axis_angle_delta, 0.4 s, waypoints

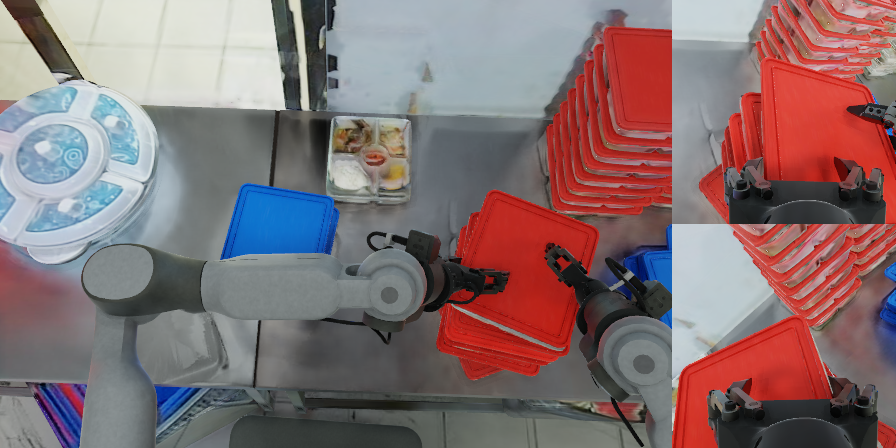R 494 -401 323, 69 -1 -73, -46 -78 -42, 85. L 471 -265 322, 41 -61 -68, -40 -79 47, 79. Camera 117 -35 1261, 41 3 -91, 7 -100 0

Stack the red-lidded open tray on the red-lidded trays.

right position: -0.6 -1.7 1.3; rotation: 0.92 -0.18 -0.35 0.4; gripper: 8.9
left position: 0.2 1.3 1.0; rotation: -0.27 0.43 -0.86 0.6; gripper: 8.9
